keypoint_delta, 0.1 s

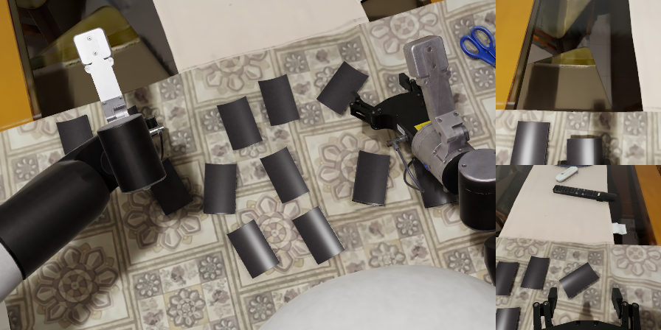R 192 944 412, -32 58 75, 93 2 37, 69. L -184 1035 387, -18 87 45, 92 -1 38, 48. Camera 1080, 0 95 30, 100 0 0

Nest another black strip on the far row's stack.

L479499495490500494510500505
